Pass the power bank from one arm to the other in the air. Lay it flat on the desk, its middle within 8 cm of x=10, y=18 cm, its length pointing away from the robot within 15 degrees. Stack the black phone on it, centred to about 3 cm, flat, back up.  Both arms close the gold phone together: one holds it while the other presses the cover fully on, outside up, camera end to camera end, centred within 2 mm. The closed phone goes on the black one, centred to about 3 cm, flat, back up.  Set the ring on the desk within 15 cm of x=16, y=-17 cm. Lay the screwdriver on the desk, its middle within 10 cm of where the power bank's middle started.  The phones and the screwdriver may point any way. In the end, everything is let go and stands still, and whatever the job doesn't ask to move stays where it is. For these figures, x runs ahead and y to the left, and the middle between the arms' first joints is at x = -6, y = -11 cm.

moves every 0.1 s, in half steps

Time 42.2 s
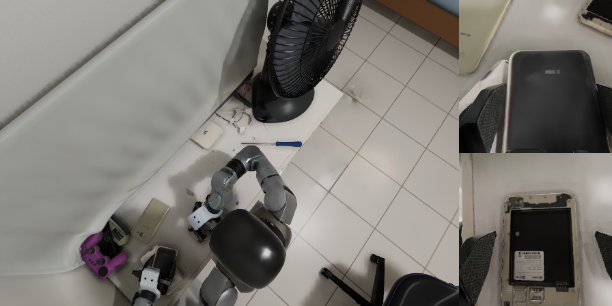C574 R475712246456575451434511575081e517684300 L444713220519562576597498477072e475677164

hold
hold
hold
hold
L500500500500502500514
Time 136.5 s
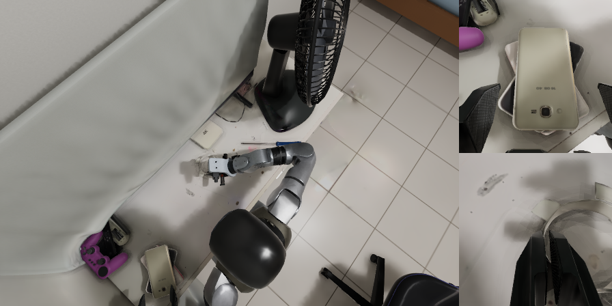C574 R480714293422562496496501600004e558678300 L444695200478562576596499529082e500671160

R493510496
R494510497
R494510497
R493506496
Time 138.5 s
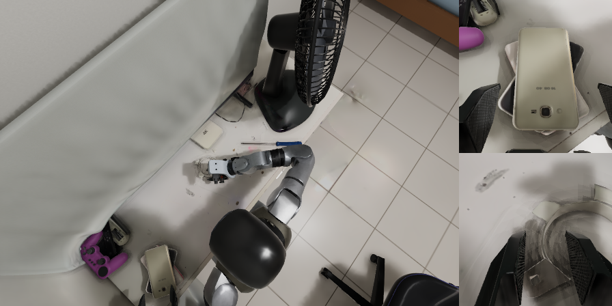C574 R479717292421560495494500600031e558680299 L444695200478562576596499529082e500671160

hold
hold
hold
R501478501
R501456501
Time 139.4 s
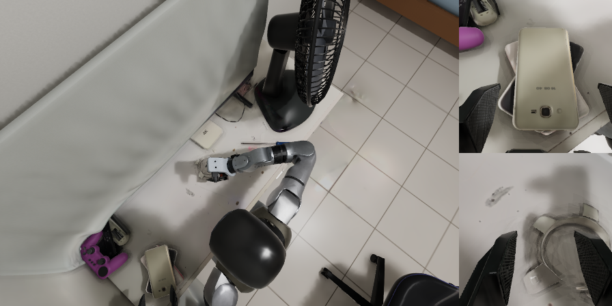C574 R479708292420560495494500600055e558675301 L444695200478562576596499529082e500671160

R494450503498500510536
R493444504498500510517
R494458503498500507507
R497478500
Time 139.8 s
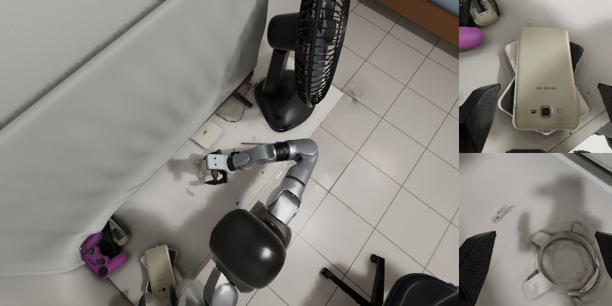C574 R478701293417556495494500600081e558672301 L444695200478562576596499529082e500671160

R500494500
hold
hold
hold
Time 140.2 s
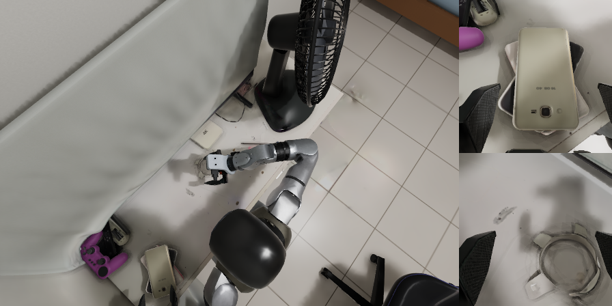C574 R478701292417556495494500600081e558672301 L444695200478562576596499529082e500671160

hold
hold
hold
hold
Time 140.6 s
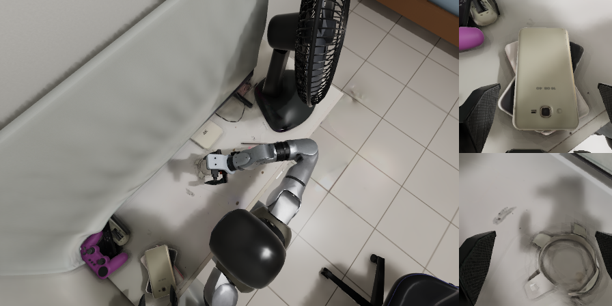C574 R478700293417556495494500600081e558671301 L444695200478562576596499529082e500671160

hold
hold
hold
hold
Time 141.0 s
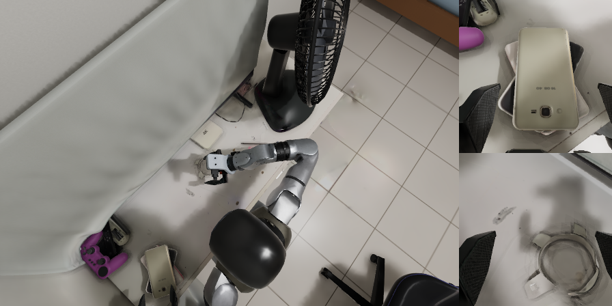C574 R478700293417556495494500600081e558671301 L444695200478562576596499529082e500671160

hold
hold
hold
hold
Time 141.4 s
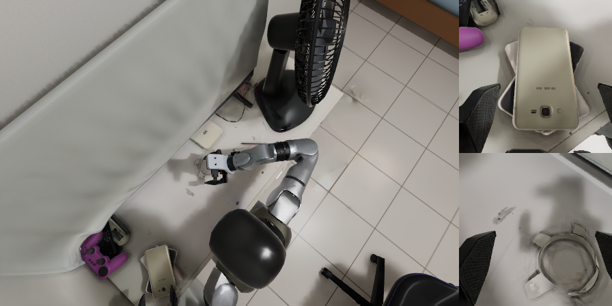C574 R478700293417556495494500600081e558671301 L444695200478562576596499529082e500671160

done
